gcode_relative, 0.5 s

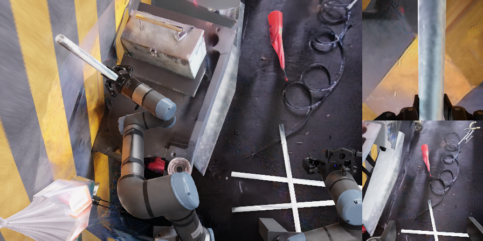R 381 -305 1298, 48 1 -88, 1 -100 -1, 88. L 701 476 1204, 53 83 -16, -85 53 -5, 31. Camera 298 4 2526, 16 13 -98, 3 -99 -13

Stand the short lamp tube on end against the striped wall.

T2 G91 G1 X-0.6 Y0.2 Z-5.1 A0.0 B0.0 C0.0 S0.0
